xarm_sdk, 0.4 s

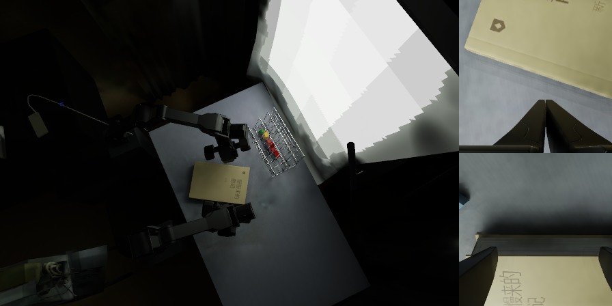R 316 -242 57, 16 25 -95, -85 53 -1, 69. L 415 -58 57, 5 -43 -90, -96 22 -17, 0. Camera 293 -323 1193, 11 24 -96, 91 -42 -1
right.set_servo_cartesian([316.1, -241.6, 57.0, -179.6, 17.5, -121.9])
right.set_gripper_position(680)
left.set_servo_cartesian([414.7, -58.3, 57.4, -169.6, -23.9, -107.3])
left.set_gripper_position(0)

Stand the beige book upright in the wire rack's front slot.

right.set_servo_cartesian([317.9, -240.5, 35.0, -180.2, 17.5, -122.7])
right.set_gripper_position(678)
left.set_servo_cartesian([414.1, -60.7, 34.8, -169.6, -24.1, -107.3])
